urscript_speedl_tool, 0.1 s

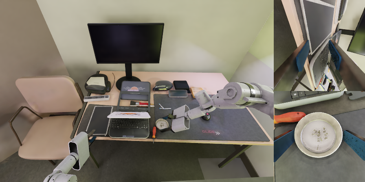R 177 763 487, -62 76 18, 29 1 96, 93. L -265 737 396, 21 46 86, 1 -88 47, 38. Base. Camera 788, 0 68 73, 100 0 0

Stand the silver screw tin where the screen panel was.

speedl(in_tool([0.030, 0.000, 0.030, 0.00, 0.00, 0.00]), a=5) # right
rq_move(18) # right
speedl(in_tool([0.000, 0.000, 0.000, 0.00, 0.00, 0.00]), a=5) # left
rq_move(153) # left
set_base([0.000, 0.000, 0.00])
